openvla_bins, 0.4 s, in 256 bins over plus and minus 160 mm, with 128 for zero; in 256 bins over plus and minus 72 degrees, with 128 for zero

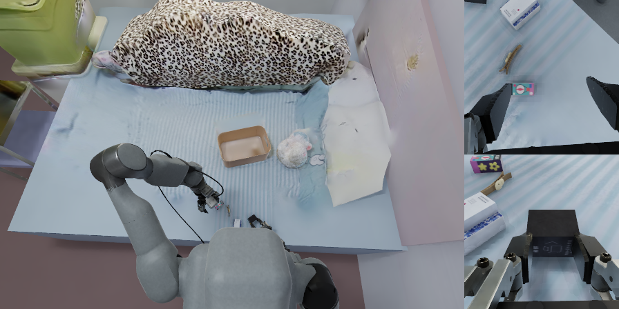R 111 351 1303, -50 -47 73, 82 -51 24, 36. L -98 263 1213, 22 60 77, -69 65 -31, 70. Camera 1354, 1 -41 -91

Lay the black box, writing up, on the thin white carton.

120 118 103 143 131 92 73 128 128 128 128 128 128 188
